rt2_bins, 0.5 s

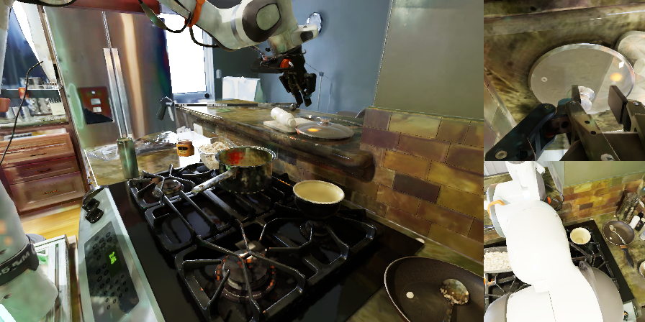R 775 -11 290, 45 -4 -89, 9 100 0, 34. Camera 170 -539 394, 53 77 -36, 82 -57 -1

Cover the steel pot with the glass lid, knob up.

0 158 124 126 128 120 127 154
